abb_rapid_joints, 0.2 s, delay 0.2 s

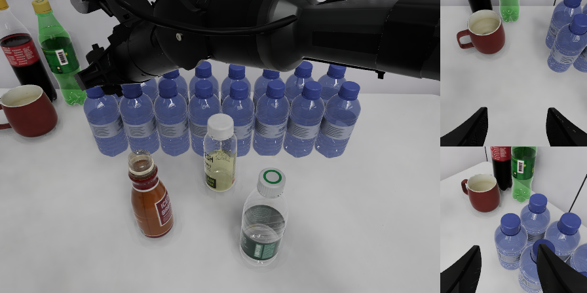R joints 49 122 -102 -1 17 -1, 418 140 220, 57 63 -52, 74 -68 -1, 46. L joints -1 63 -44 1 32 -1, 308 313 211, 68 1 -74, 2 -100 0, 52. Camera 34 -16 440, 72 0 -70, 1 -100 1
T_ROB_R: MoveAbsJ [48.7,122.3,-102.3,-1.1,17.4,-0.6], vmax, fine, tool0;
T_ROB_R: g_MoveTo 45.6;
T_ROB_L: MoveAbsJ [-1.0,62.9,-43.6,1.0,31.5,-1.4], vmax, fine, tool0;
T_ROB_L: g_MoveTo 51.8;

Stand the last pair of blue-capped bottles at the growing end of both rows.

T_ROB_R: MoveAbsJ [48.9,121.5,-102.0,-1.0,16.9,-1.2], vmax, fine, tool0;
T_ROB_R: g_MoveTo 46.3;
T_ROB_L: g_MoveTo 52.5;
